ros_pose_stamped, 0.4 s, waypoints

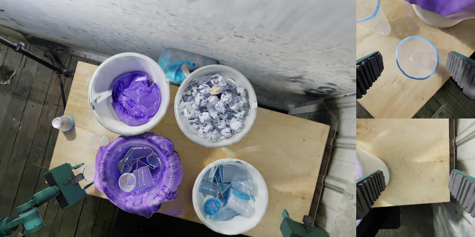R 446 -458 274, 28 0 -96, -4 -100 -1, 80. L 335 352 128, 31 -30 -90, -68 -74 1, 80. Camera 623 47 1384, 4 1 -100, 30 -96 0
right_pose: {position: {x: 0.4458, y: -0.4575, z: 0.2739}, orientation: {x: -0.990, y: 0.019, z: -0.141, w: 0.003}}
right_gripper: {position: 0.0800}
left_pose: {position: {x: 0.3352, y: 0.3520, z: 0.1283}, orientation: {x: 0.909, y: -0.353, z: 0.206, w: 0.086}}
left_gripper: {position: 0.0800}

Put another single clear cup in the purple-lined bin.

right_pose: {position: {x: 0.4458, y: -0.4575, z: 0.2739}, orientation: {x: -0.990, y: 0.020, z: -0.142, w: 0.003}}
left_pose: {position: {x: 0.3403, y: 0.3426, z: 0.0973}, orientation: {x: 0.838, y: -0.497, z: 0.192, w: 0.119}}
